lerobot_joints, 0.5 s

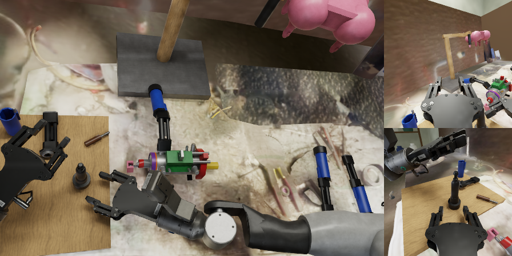R joints 43 26 -93 -101 46 1 -19, 336 181 55, 44 86 -25, 89 -46 1, 49. L joints -2 77 52 -99 -48 -65 0, 397 261 183, 73 -60 31, -58 -80 -17, 41. Camera 154 193 707, 43 -30 -85, -11 -95 28
{"right_j1.pos": 42.6, "right_j2.pos": 25.9, "right_j3.pos": -93.1, "right_j4.pos": -101.0, "right_j5.pos": 46.5, "right_j6.pos": 1.0, "right_j7.pos": -19.4, "right_grip.pos": 67, "left_j1.pos": -1.9, "left_j2.pos": 77.3, "left_j3.pos": 52.0, "left_j4.pos": -98.9, "left_j5.pos": -47.7, "left_j6.pos": -65.0, "left_j7.pos": -0.3, "left_grip.pos": 57}

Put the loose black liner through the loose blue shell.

{"right_j1.pos": 42.5, "right_j2.pos": 25.9, "right_j3.pos": -93.1, "right_j4.pos": -100.9, "right_j5.pos": 46.4, "right_j6.pos": 1.0, "right_j7.pos": -19.4, "right_grip.pos": 69, "left_j1.pos": 9.9, "left_j2.pos": 83.0, "left_j3.pos": 48.4, "left_j4.pos": -116.9, "left_j5.pos": -56.4, "left_j6.pos": -50.0, "left_j7.pos": 25.8, "left_grip.pos": 58}
